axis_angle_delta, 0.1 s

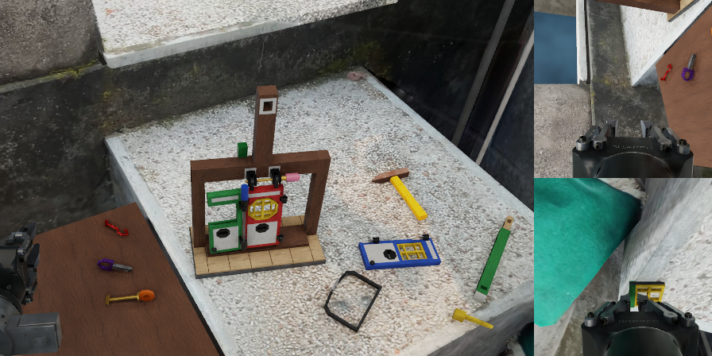R 638 -705 11, 39 -41 -82, 67 74 -5, 11. L 578 270 185, 94 0 -34, -34 0 -94, 36. Camera 2 3 869, 71 -10 -69, -7 -100 7

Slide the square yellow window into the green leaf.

right position: 0.0 0.0 1.8; rotation: 0.72 -0.65 -0.25 0.2; gripper: 0.0
left position: 0.0 0.0 0.0; rotation: -0.03 -0.96 0.27 0.1; gripper: 3.6
